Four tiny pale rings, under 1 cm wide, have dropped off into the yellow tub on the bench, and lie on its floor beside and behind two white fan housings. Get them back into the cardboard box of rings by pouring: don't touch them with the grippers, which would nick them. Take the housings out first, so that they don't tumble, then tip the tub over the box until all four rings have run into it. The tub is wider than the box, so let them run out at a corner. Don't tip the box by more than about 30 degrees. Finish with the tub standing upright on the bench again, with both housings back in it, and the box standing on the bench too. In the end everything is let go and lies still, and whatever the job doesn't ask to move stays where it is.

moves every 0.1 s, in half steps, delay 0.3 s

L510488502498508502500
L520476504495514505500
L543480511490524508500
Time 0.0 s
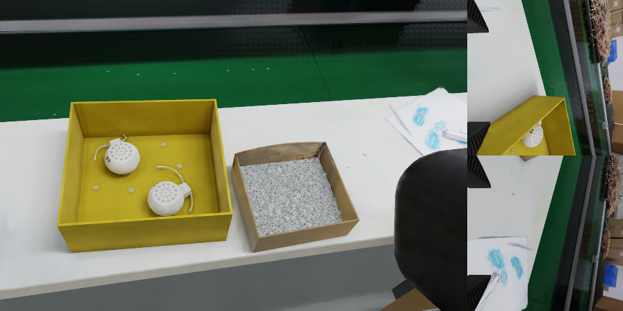C555 R637644364455557569583500555108e644627240 L418646324514557581598501482108e460632212

L566492516488530508500
L551498511491522506500
L551502511491522506493
L563504513488528508493
L553502511491522506494
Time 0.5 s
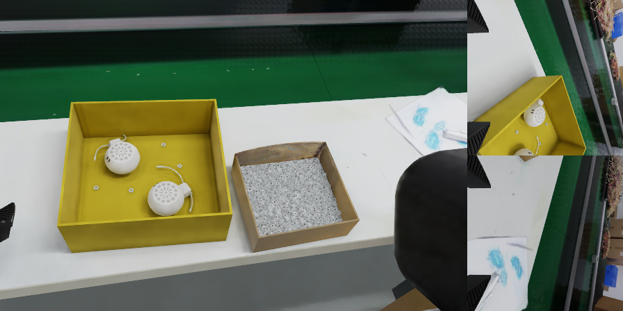C555 R637644364455557569583500555108e644627240 L427642326524563574594504466108e451628213

L552502513492522507490
L564502515490528508493
L551500511491522506495
L551500511491522506492
L565502513488528508493
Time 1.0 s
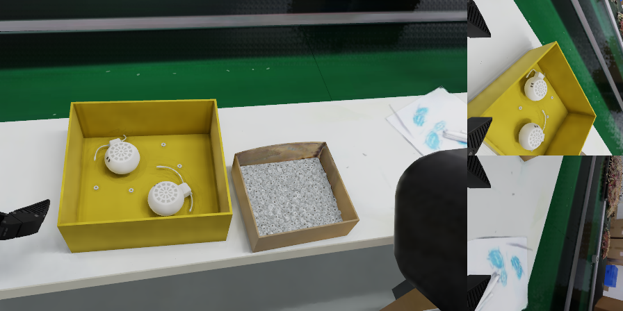C555 R637644364455557569583500555108e644627240 L440642330534570562584506446098e442622216

L553500511492522507495
L553502511492522507491
L565502513488528508493
L549500512491522506495
L547502512491522506494
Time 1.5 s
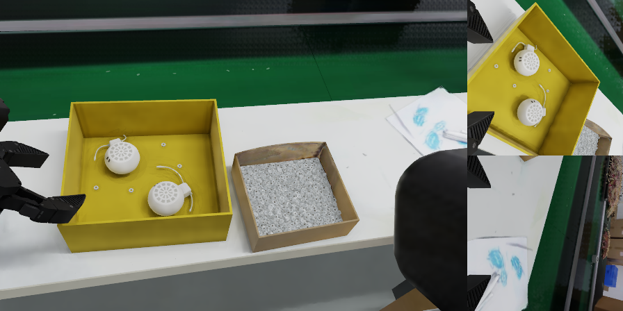C555 R637644364455557569583500555108e644627240 L454642333541578548571506430088e433615224

L563504513488528508500
L549500512492520507500
L549500512492520507500
L561502513488528508500
L547500512491522506500
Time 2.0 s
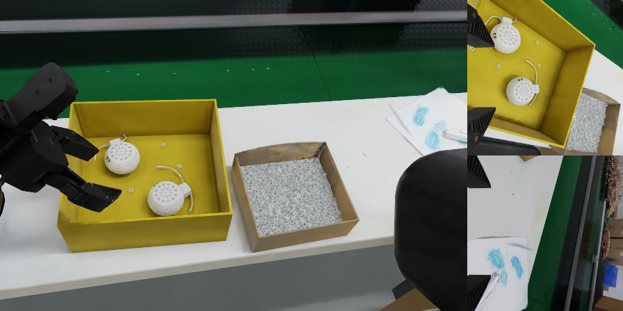C555 R637644364455557569583500555108e644627240 L468642336545584531554503416079e425607239

L542500513492520507500
L546500514492522507500
L549500512493520505500
L531500510495512503500
L521508506495510503500
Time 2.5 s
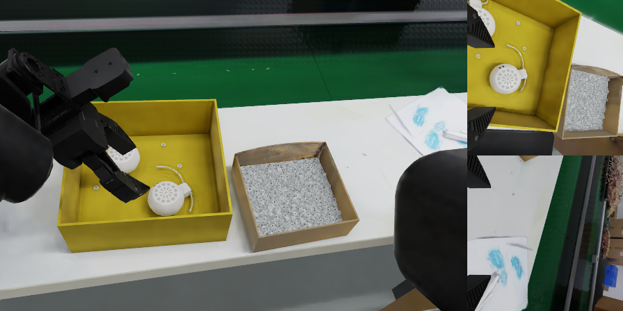C555 R637644364455557569583500555108e644627240 L479642338544588517538499407078e424603253

L517514506495510503500e501488523
L518516504497508504500e500488518
L509514504497506504500
L510512502498506502500
L508510502
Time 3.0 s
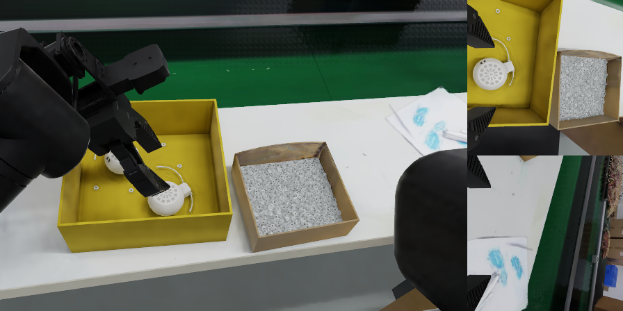C555 R637644364455557569583500555108e644627240 L488644340543590506525495403078e427602264

L508508502498504502500
L508508502498506502500e500488512
L510508502e498486512
L504506503500502502500
hold
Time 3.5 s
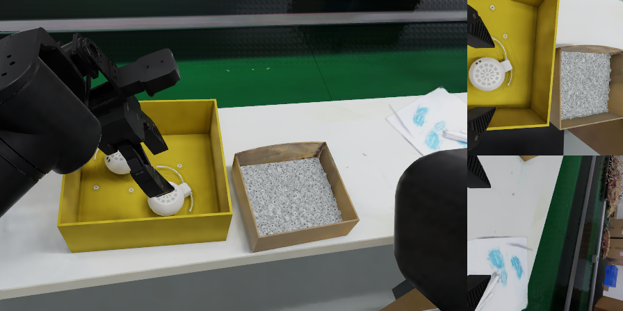C555 R637644364455557569583500555108e644627240 L490647341542591503521494402078e428602266

hold
hold
hold
L498520500
L496540499
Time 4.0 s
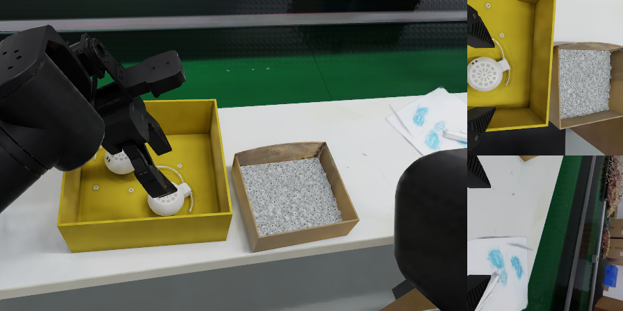C555 R637644364455557569583500555108e644627240 L491647341541591502519493402078e428601268

L496562499
L498568498
L499564496
L498540498
L498532498
L500532500
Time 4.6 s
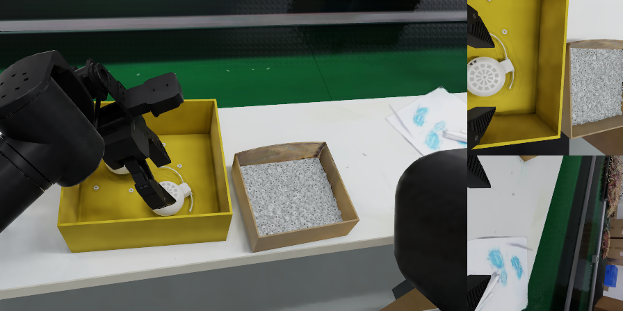C555 R637644364455557569583500555108e644627240 L490658342541591502519494402078e429604266

L500534498
L500528498
L500522498
L500518500
L500514500
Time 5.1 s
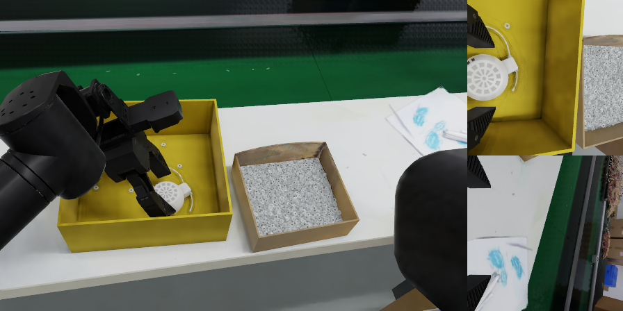C555 R637644364455557569583500555108e644627240 L490667341541591502519493402078e430607265

L500512500
L500512500
L500514500
L500512498
L500508498500500500471
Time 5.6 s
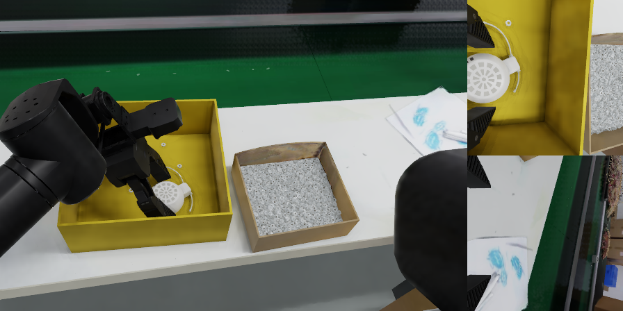C555 R637644364455557569583500555108e644627240 L490671341541591502519493402078e431608264

L500504500500500500471
L500502500500500500478
L500502500500500500485
L500502500500500500485
L500502500500500500485
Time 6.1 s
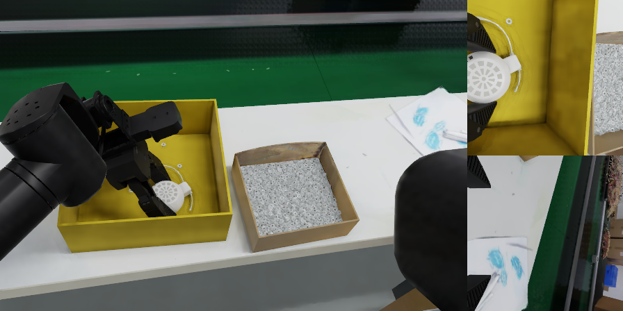C555 R637644364455557569583500555108e644627240 L490672341541591502519493402065e431608264

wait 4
L500478500
L500454500
L491412506500492500490
L481388510502486500490
L459386522504484501490
L439398526504484499490
L431428528504486499490
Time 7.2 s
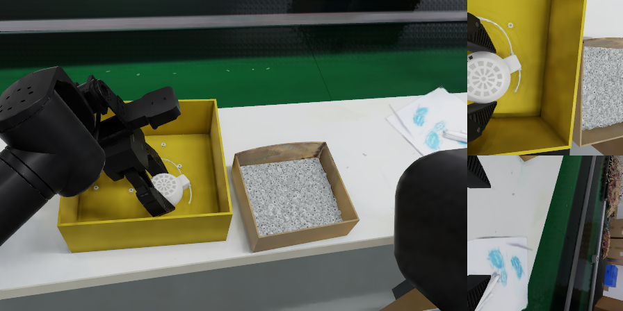C555 R637644364455557569583500555108e644627240 L489665340541591501522491403065e430606265

L433454527502488500490
L436466521500490500490
L456474515502494500490
L454482517502492500490
L441488520500490500490
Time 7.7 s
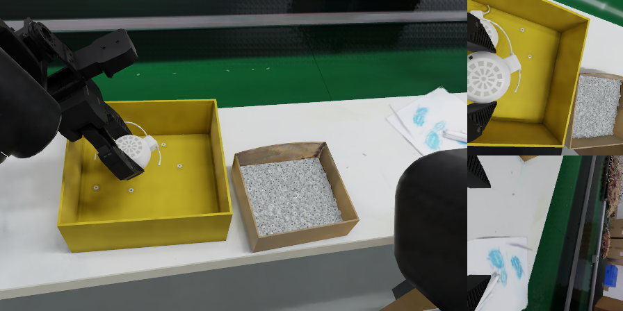C555 R637644364455557569583500555108e644627240 L474644346540591508535493406065e425597264

L427484526500488500490
L452488516500492498490
L452490516502492498490
L441494520500492500490e494480501
L428494524500490500490e495478505
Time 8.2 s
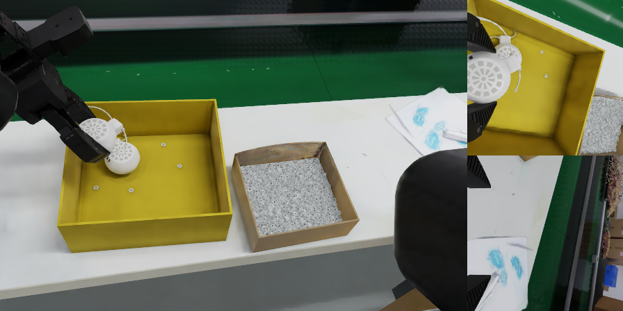C555 R637644364455557569583500555108e644627240 L461641351539591510541493409065e423594264

L449494518502492500490
L452502515500492500490
L443506521500492500490
L430508522500488500490
L454504515500492498490
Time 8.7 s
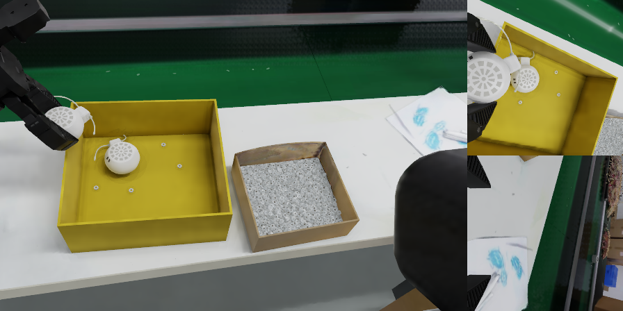C555 R637644364455557569583500555108e644627240 L446641355539591514548493412065e422591264

L461518512500492498490
L456534517500492500490
L445542517500488500490
L467526511500492500490
L480536506500492500490
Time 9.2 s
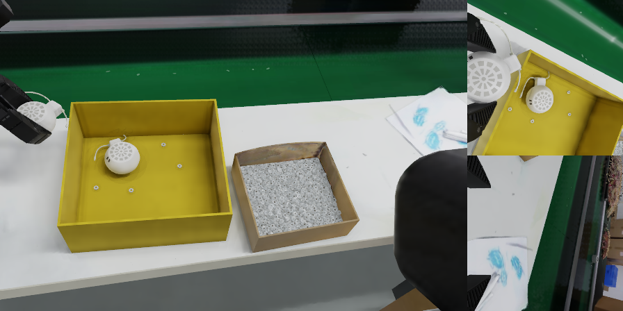C555 R637644364455557569583500555108e644627240 L433645360538591517554493416065e424591267

L488554508502492498490
L487566501500490498490
L490542500498494500490
L498532502500496500490
L500532502
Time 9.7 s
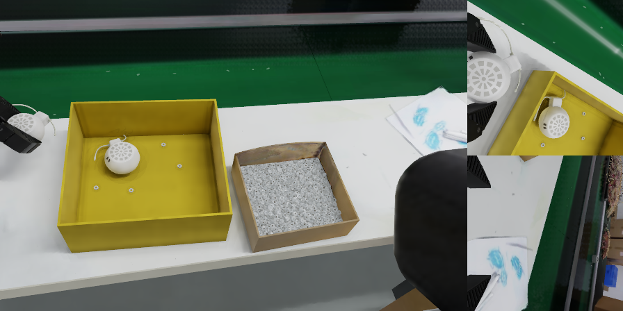C555 R637644364455557569583500555108e644627240 L426658362536591520561494421065e426594269

L502534498500498498490
L502526500
L502518502
L502512502500498498490
L500510502
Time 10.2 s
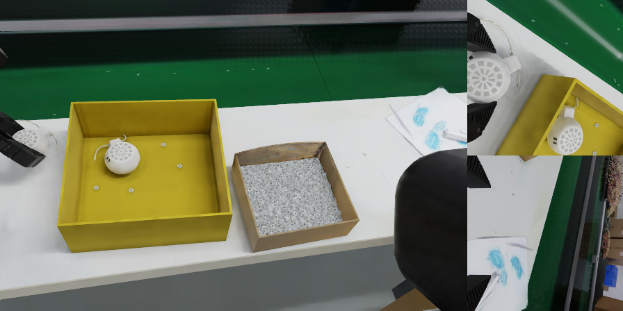C555 R637644364455557569583500555108e644627240 L425668362535591521564493423065e428598270

L500508502
L502506502
L502506502500498500490
L502508502
L502506502
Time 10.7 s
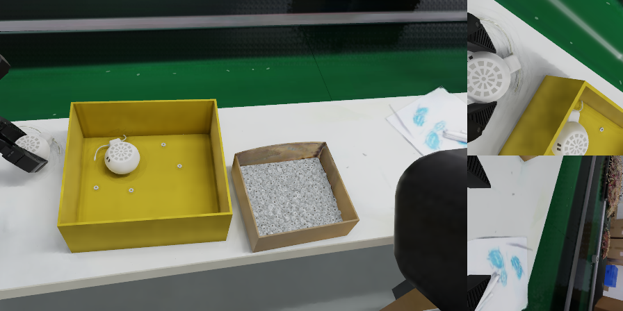C555 R637644364455557569583500555108e644627240 L425672362535591521564493424065e429599270

L500502502502500500523
L500498502502500500523
L500496500500500498519
L500494502500500498508
L500494502
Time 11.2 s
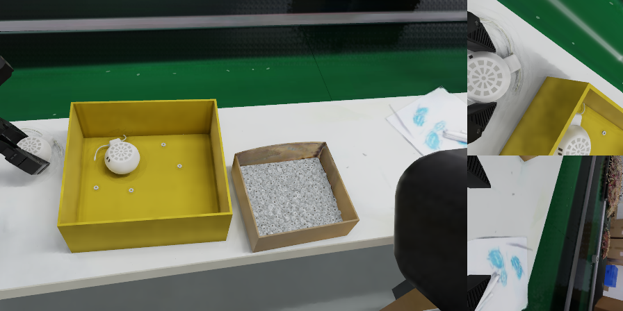C555 R637644364455557569583500555108e644627240 L425674363534591522565493424067e429600271

L502496502
hold
hold
hold
hold
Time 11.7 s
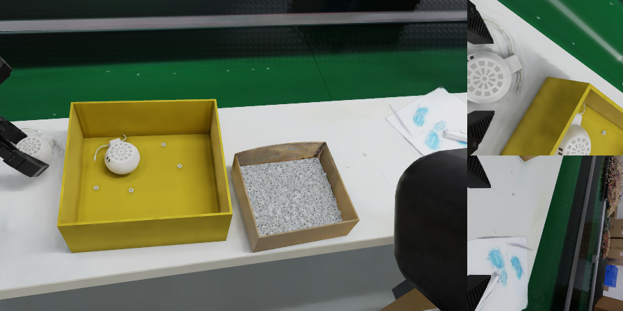C555 R637644364455557569583500555108e644627240 L425673362535591522565493425087e429600271

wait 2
L500478500
L500456500
L502432502503514507500
L504424501506528511500
L512428502507534514500
L514436501505532513500
L526442501505534513500
L533446501505534515500
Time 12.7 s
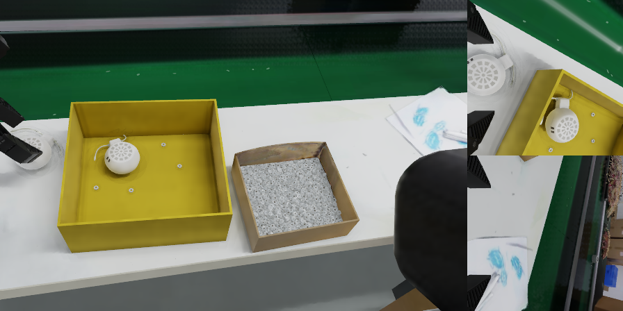C555 R637644364455557569583500555108e644627240 L426661362534592520558496418087e427596270

L545456499505534515500
L553464501505534513500
L560478498505534513500
L564486499505534513500
L568498498505536513500
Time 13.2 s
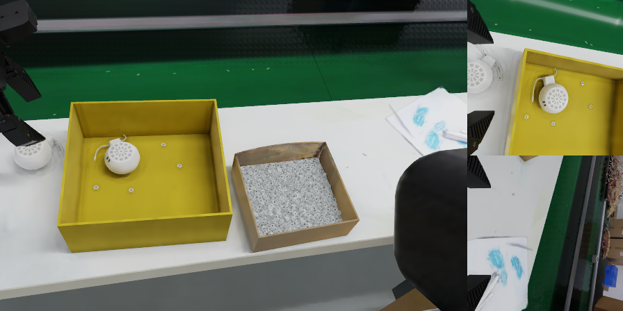C555 R637644364455557569583500555108e644627240 L434646363527595514527507404087e425591271

L567502500505536513500
L566510499503534513500
L566516499503534513500e508494518
L560528498505534513500e509496516
L553536499505534515500
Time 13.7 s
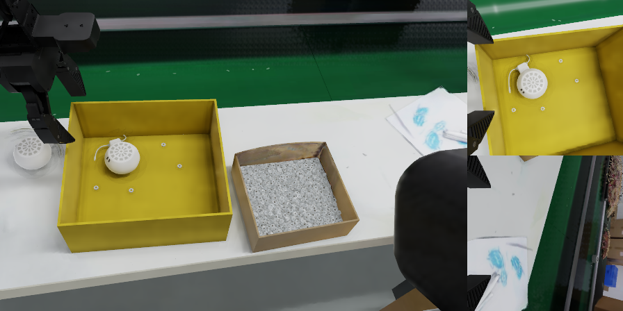C555 R637644364455557569583500555108e644627240 L450643363520597512495513401087e427591273

L544546497503534513500
L531548498504530511500
L515540497502520509500
L511536496501514504500
L504532499501510504500
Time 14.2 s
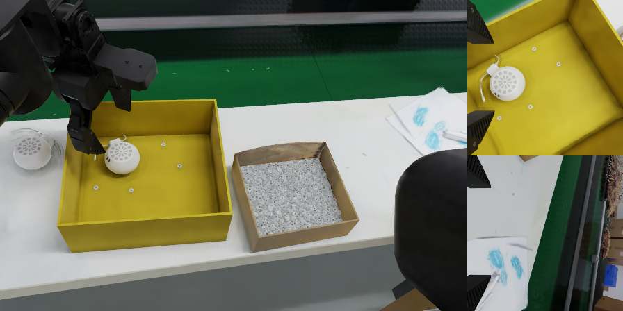C555 R637644364455557569583500555108e644627240 L464651363511599512464515408087e430592278

L500530498499506504500
L500524498500506502500
L500520498500506502500e500494502
L500516498e498492502
L498512500502504502500
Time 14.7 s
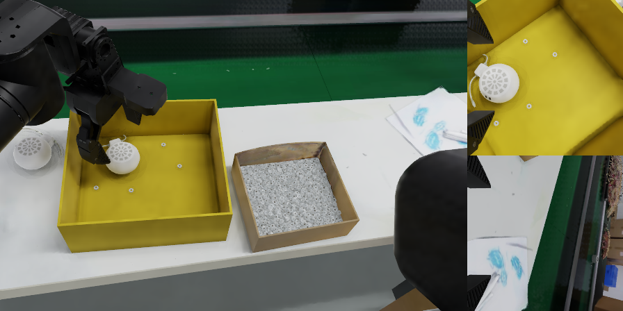C555 R637644364455557569583500555108e644627240 L466658363509599512453515413087e431594279

L496514499
L496516497500504502500
L498514498
L500510498
L500506498
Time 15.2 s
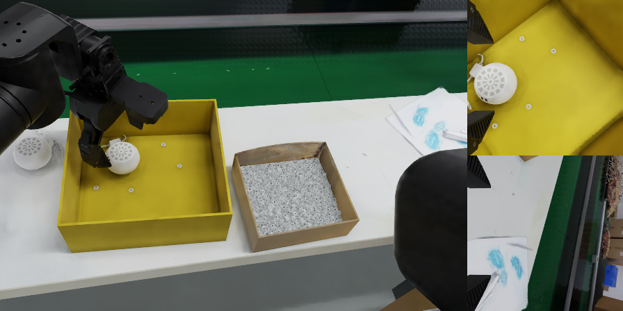C555 R637644364455557569583500555108e644627240 L466661363508599512450515415087e431593279

L498504498
hold
L498504500
hold
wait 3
L500514500
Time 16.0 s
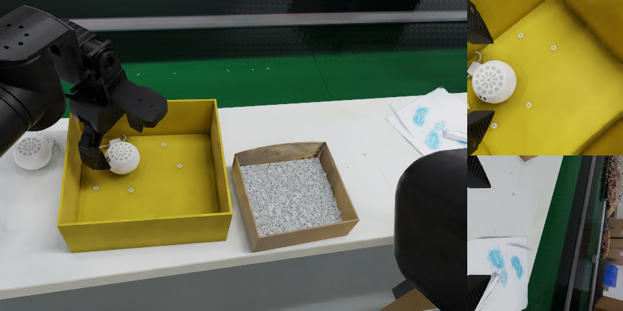C555 R637644364455557569583500555108e644627240 L466663363508599512449514415087e431594279

L500528500
L500522498
L500518498
L500520502
L500522498
L500518498
L502514500
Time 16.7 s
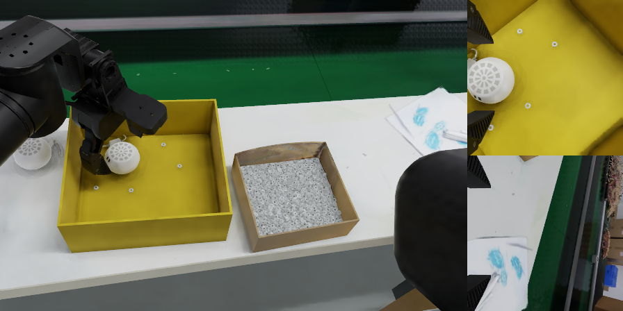C555 R637644364455557569583500555108e644627240 L466668363508599512449514415087e432595280

L502512500
L502510500
L500512500
L500512500
L500508498
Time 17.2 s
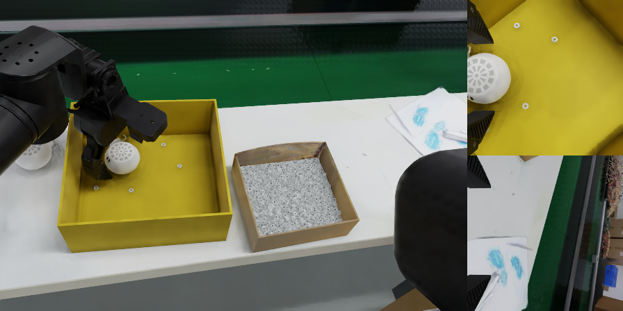C555 R637644364455557569583500555108e644627240 L466672363508599512449514415087e433596280

L502502500500500502462
L502500500500500502462
L504498501500502500470
L502498500500500500485
L502498502500500500485
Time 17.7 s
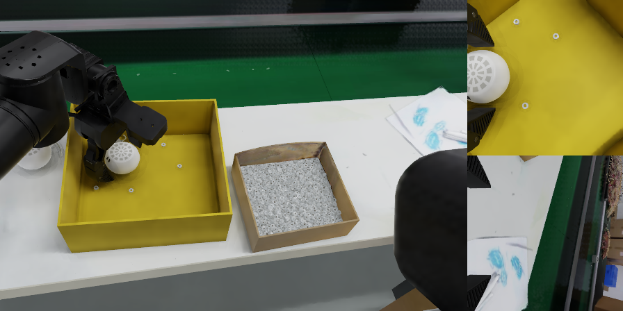C555 R637644364455557569583500555108e644627240 L465674363507599512449514415073e433597280

L502498500500500500485
hold
hold
hold
hold
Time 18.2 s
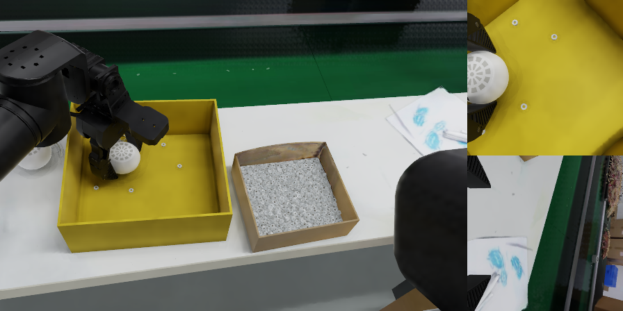C555 R637644364455557569583500555108e644627240 L466674363507599512449514415065e433596280

L498478500
L500456500
L498420502502496498490
L493398496502492498490
L480394490504492501490
L472400480504492501490
L455420462502492500490
L441434451502492498490
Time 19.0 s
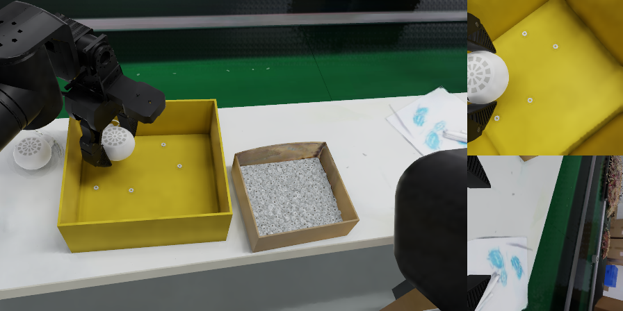C555 R637644364455557569583500555108e644627240 L464657361507599511452513413065e429592277

L439464449502492500490
L445484452502492500490
L453496453
L450506457500494500490
L452518457500492500490
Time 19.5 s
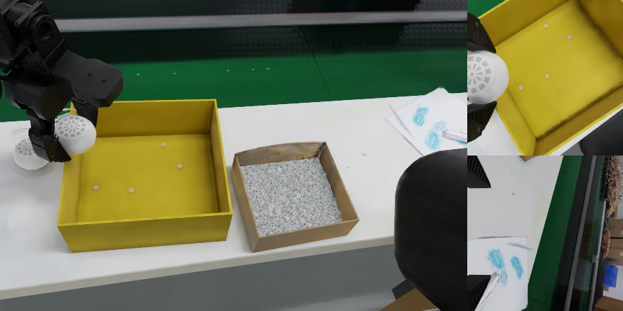C555 R637644364455557569583500555108e644627240 L452641351505599513459514410065e421584265

L454524456
L460538459500494500490
L465552464498494500490
L469556465498494502490
L474562476498494502490
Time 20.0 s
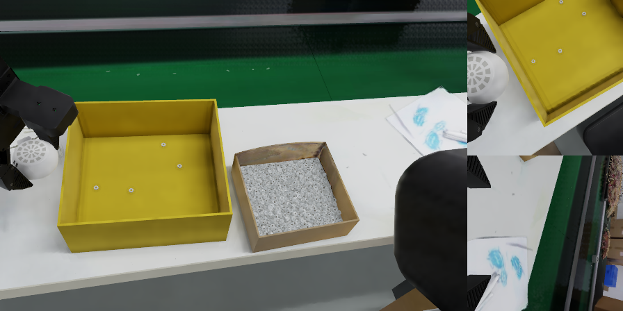C555 R637644364455557569583500555108e644627240 L438644339505599514464515408065e416579251

L483570482498494500490
L489568485498494500490
L490544488
L495534493
L498536500500498500490
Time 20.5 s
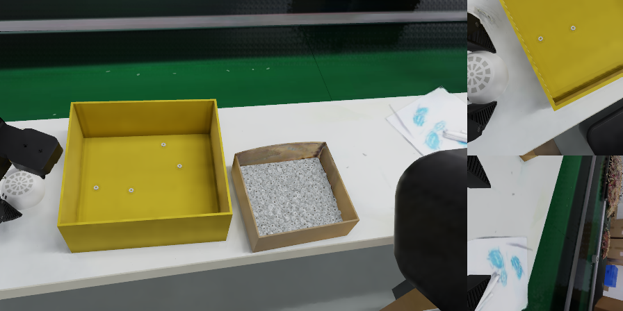C555 R637644364455557569583500555108e644627240 L432658333504599514469515406065e415579245

L501538496
L500530498
L498524498
L500520500500498500490
L500516500
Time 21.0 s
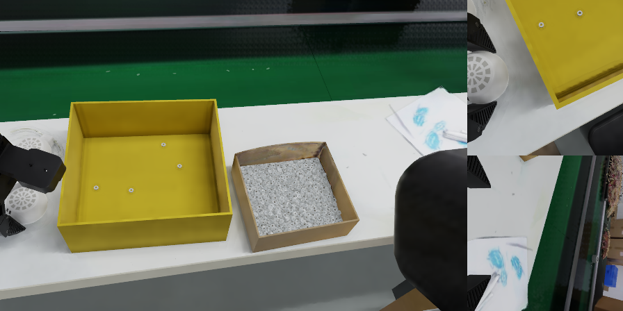C555 R637644364455557569583500555108e644627240 L431668332504599513471514405065e416581246

L500514500
L498514500
L500514498
L500514498
L500510500
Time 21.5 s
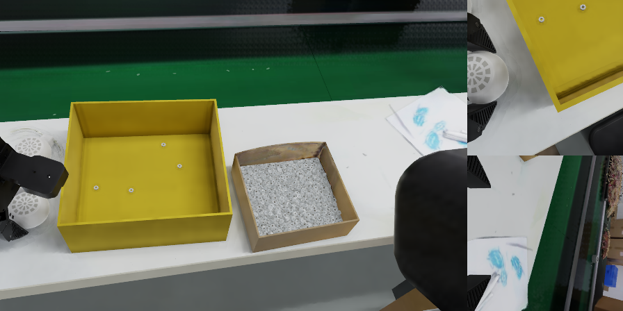C555 R637644364455557569583500555108e644627240 L431672332504599513472514405065e416582246

L500504500500498500523
L500502500500500500523
L502502500500500498519
L500502500500500498508
hold
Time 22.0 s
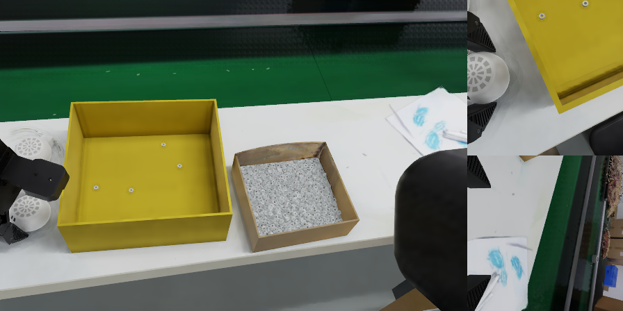C555 R637644364455557569583500555108e644627240 L431674331503599513472513405073e416583247

hold
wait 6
L500478500
L500456500
L505422503498494489500
L512402502497490477500
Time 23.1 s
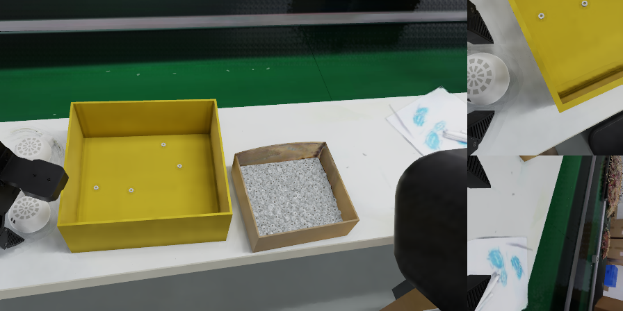C555 R637644364455557569583500555108e644627240 L431674331504599513472514405087e416582246

L518398504498488471488
L527404499496486471488
L548418494494486470476
L565430491494486470482
L572458486493490474475
